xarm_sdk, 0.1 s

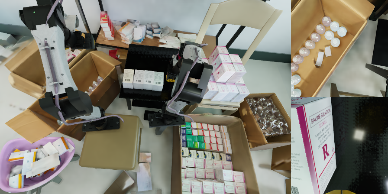R 210 -217 97, -2 28 -96, -22 -94 -27, 0. L 278 223 315, 47 -2 -88, 0 -100 2, 94. Camera -202 -8 790, 41 -8 -91, -9 -99 4
right.set_servo_cartesian([209.9, -216.8, 96.9, -164.5, 4.4, -11.8])
right.set_gripper_position(0)
left.set_servo_cartesian([277.7, 222.5, 314.5, 178.6, -28.2, 0.4])
left.set_gripper_position(850)

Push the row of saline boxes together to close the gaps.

right.set_servo_cartesian([221.1, -188.7, 161.1, -167.0, -3.5, -11.4])
right.set_gripper_position(377)
left.set_servo_cartesian([277.7, 222.4, 314.6, 178.6, -28.2, 0.4])
